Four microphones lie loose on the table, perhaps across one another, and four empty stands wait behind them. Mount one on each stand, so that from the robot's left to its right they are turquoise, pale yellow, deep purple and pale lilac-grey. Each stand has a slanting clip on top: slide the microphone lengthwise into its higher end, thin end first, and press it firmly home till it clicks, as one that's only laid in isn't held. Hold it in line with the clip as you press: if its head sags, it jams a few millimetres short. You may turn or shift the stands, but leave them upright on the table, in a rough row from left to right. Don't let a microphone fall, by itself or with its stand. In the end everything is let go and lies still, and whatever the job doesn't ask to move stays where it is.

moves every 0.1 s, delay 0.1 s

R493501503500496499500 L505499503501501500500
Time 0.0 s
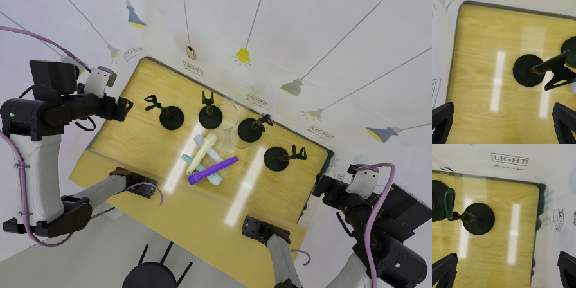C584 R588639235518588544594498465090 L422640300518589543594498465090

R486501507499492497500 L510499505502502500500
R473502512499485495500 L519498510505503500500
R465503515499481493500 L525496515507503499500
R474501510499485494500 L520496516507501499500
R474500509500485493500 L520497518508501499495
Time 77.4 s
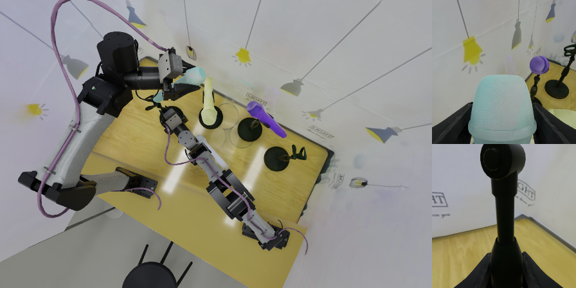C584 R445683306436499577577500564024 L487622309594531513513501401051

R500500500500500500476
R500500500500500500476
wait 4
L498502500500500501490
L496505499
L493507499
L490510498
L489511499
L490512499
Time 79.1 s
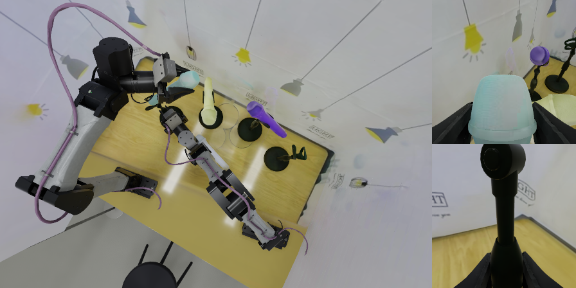C584 R445683306436499577577500564024 L482626308594532514514500401051

L492508499
L493509498
L493510498
L492512498
L491514498
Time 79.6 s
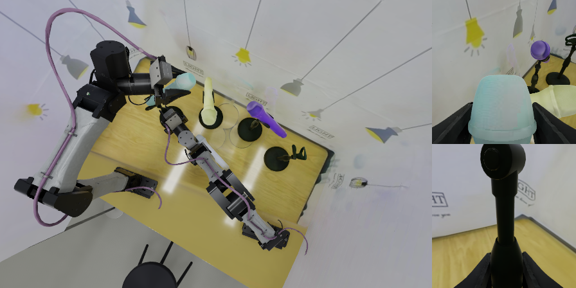C584 R445683306436499577577500564024 L479628308594532514515501401051

L487517497
L484518496
L479520495
L477521495
L474520494501503500490
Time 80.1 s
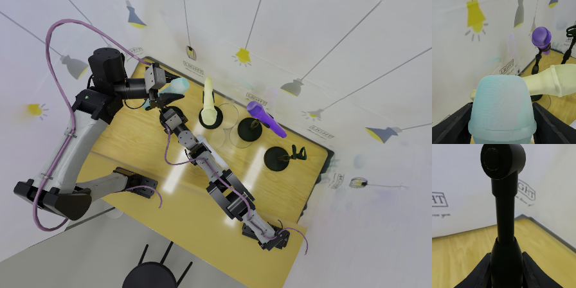C584 R445683306436499577577500564024 L473634307593532515516500401051

L473519493501503500490
L477517492500503500490
L481516492
R501500501 L484516494
R503500502500501500490 L485518495
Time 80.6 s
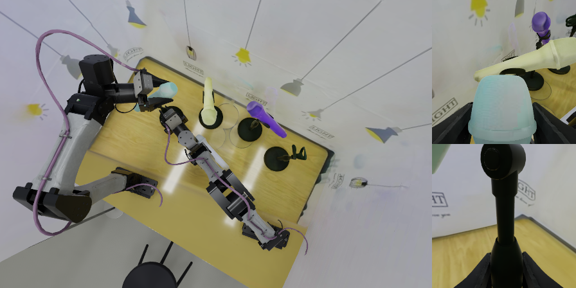C584 R444683306436499577577500564024 L463639306594532515515502401051

R509501506500504500490 L487520497497500502490
R514501510500506500490 L489521499495499503490
R521502515500509500490 L490522500494496505490
R528502520500511500490 L488528502492493506490
R535503524500514500490 L485534502492489508490
